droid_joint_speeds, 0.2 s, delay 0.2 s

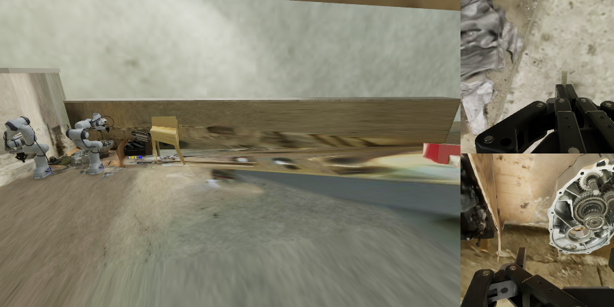R joints -3 -63 -8 -160 -4 127 -8, 352 -363 418, 51 -1 -86, 1 100 -1, 88. L joints 2 -14 58 -156 20 143 29, 202 628 118, -3 -6 -100, -23 97 -5, 5. Camera -2819 -1555 1229, 92 -17 -36, -19 -98 0

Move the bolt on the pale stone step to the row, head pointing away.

[0.00, 0.00, 0.00, 0.00, 0.00, 0.00, 0.00, 0.00, -0.02, -0.31, -0.63, -0.44, 0.17, 0.04, -0.75, 1.00]
